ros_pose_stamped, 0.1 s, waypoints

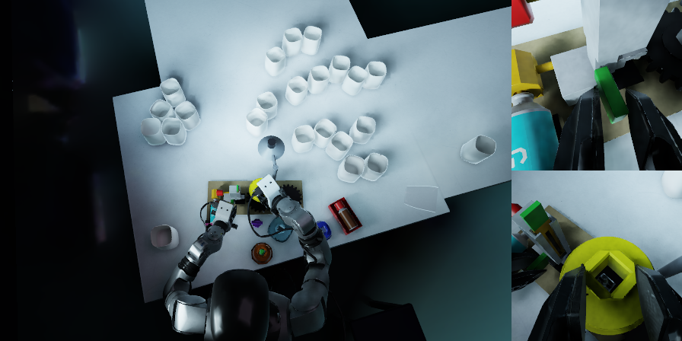R 362 -41 154, 60 46 -65, 62 -78 2, 34. L 330 65 39, 76 -30 -57, -36 -93 2, 18. Camera 77 -22 1150, 33 0 -94, -1 -100 0
right_pose: {position: {x: 0.3620, y: -0.0407, z: 0.1544}, orientation: {x: -0.857, y: -0.304, z: -0.396, w: 0.130}}
right_gripper: {position: 0.0339}
left_pose: {position: {x: 0.3298, y: 0.0647, z: 0.0387}, orientation: {x: 0.872, y: -0.158, z: 0.454, w: 0.091}}
left_gripper: {position: 0.0185}

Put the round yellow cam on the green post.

right_pose: {position: {x: 0.3220, y: -0.0404, z: 0.1641}, orientation: {x: -0.821, y: -0.389, z: -0.380, w: 0.172}}
right_gripper: {position: 0.0000}
left_pose: {position: {x: 0.3299, y: 0.0687, z: 0.0387}, orientation: {x: 0.872, y: -0.155, z: 0.457, w: 0.084}}
left_gripper: {position: 0.0139}
